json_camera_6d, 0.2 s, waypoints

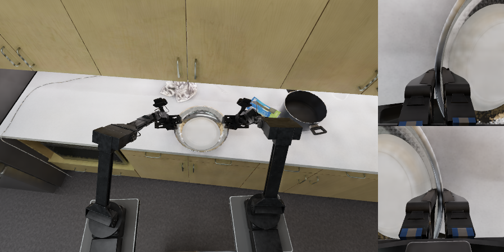R 213 5 1125, -34 21 92, 93 18 31, 7. L -77 11 1128, 38 25 89, 92 -20 -33, 7. Camera 1078, -1 -51 -86
{"right": {"position": [0.213, 0.005, 1.125], "rotation": [0.104, -0.961, 0.255, 0.933, 0.183, 0.309], "gripper": 0.007}, "left": {"position": [-0.077, 0.011, 1.128], "rotation": [-0.097, -0.946, 0.310, 0.920, -0.204, -0.334], "gripper": 0.007}}

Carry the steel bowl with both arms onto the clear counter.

{"right": {"position": [0.208, -0.004, 1.112], "rotation": [0.113, -0.962, 0.251, 0.932, 0.190, 0.309], "gripper": 0.000}, "left": {"position": [-0.081, 0.002, 1.112], "rotation": [-0.103, -0.950, 0.296, 0.919, -0.205, -0.336], "gripper": 0.000}}
